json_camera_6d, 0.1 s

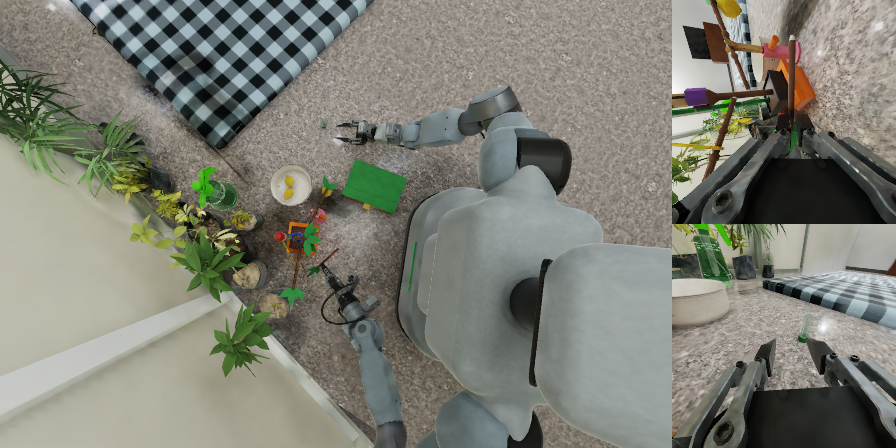R 8 -361 1225, -93 -14 34, 12 -99 -8, 44. L -47 149 1131, -51 -66 55, 34 43 84, 7. Camera 1251, -1 -6 -100
{"right": {"position": [0.008, -0.361, 1.225], "rotation": [-0.347, 0.037, -0.937, 0.122, -0.989, -0.084], "gripper": 0.044}, "left": {"position": [-0.047, 0.149, 1.131], "rotation": [0.786, -0.618, -0.006, 0.344, 0.430, 0.835], "gripper": 0.007}}

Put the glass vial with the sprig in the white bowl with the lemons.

{"right": {"position": [0.007, -0.373, 1.230], "rotation": [-0.315, -0.053, -0.948, 0.255, -0.967, -0.030], "gripper": 0.045}, "left": {"position": [-0.047, 0.149, 1.131], "rotation": [0.786, -0.618, -0.006, 0.344, 0.429, 0.835], "gripper": 0.000}}
